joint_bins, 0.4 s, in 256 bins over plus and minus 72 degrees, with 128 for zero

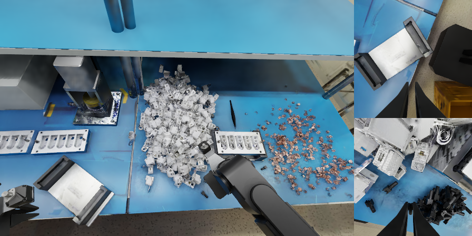R joints -47 32 57 -72 -45 -1 82, 516 -246 37, 12 -12 -99, 51 -85 16, 7. L joints 56 -47 -65 88 67 -34 -68, 452 205 133, 11 -32 -94, -94 -34 0, 9. Camera 432 -68 553, 50 -10 -86, -7 -99 8

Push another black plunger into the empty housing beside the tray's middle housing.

129 131 131 118 127 104 121 4 128 128 128 128 128 128 128 23
